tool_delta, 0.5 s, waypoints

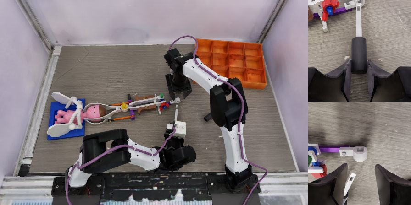R 97 908 544, -3 99 16, 98 0 21, 46. L 72 923 378, 13 27 95, 99 2 -14, 24. Camera 962, -1 87 49, 100 2 0

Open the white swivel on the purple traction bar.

R505498521501502501501 L500500500500500500476
